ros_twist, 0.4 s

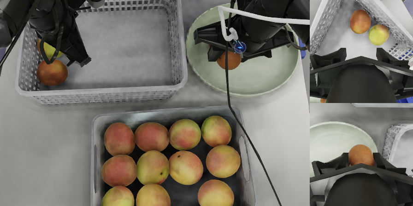R 430 -110 101, 20 22 -95, -10 97 20, 41. L 463 175 94, 27 -4 -96, 75 64 18, 66. Camera 3 1 726, 47 2 -88, 1 -100 -2

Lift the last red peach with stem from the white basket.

right_twist: {linear: {x: 0.017, y: -0.015, z: -0.013}, angular: {x: -0.18, y: -0.03, z: 0.03}}
right_gripper: {position: 0.037}
left_twist: {linear: {x: 0.017, y: 0.012, z: -0.011}, angular: {x: 0.17, y: 0.00, z: 0.06}}
left_gripper: {position: 0.066}
